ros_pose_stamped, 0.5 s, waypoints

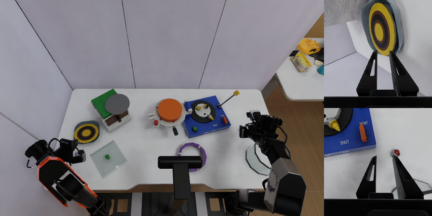R 319 -372 133, 70 3 -71, 7 -100 2, 27. L 259 448 78, 75 -18 -64, -62 15 -77, 20. Camera -81 49 943, 53 -2 -85, -1 -100 2
right_pose: {position: {x: 0.3190, y: -0.3721, z: 0.1329}, orientation: {x: -0.925, y: -0.037, z: -0.379, w: 0.003}}
right_gripper: {position: 0.0268}
left_pose: {position: {x: 0.2585, y: 0.4484, z: 0.0783}, orientation: {x: -0.560, y: 0.713, z: -0.331, w: 0.263}}
left_gripper: {position: 0.0196}

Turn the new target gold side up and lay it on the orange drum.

right_pose: {position: {x: 0.3964, y: -0.2756, z: 0.1276}, orientation: {x: -0.927, y: -0.168, z: -0.331, w: 0.059}}
right_gripper: {position: 0.0281}
left_pose: {position: {x: 0.2575, y: 0.4487, z: 0.0781}, orientation: {x: -0.561, y: 0.711, z: -0.332, w: 0.262}}
left_gripper: {position: 0.0198}
